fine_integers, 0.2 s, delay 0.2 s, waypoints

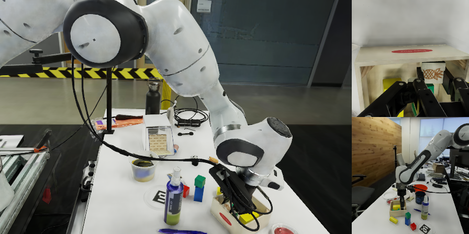R 662 40 43, -10 23 -97, -40 88 26, 30. Camera 354 -507 607, 18 90 -41, 98 -15 9
66188,3959,4259,6507,-29936,-3902,3039

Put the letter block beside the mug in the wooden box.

66692,3875,3078,6218,-30063,-3497,437
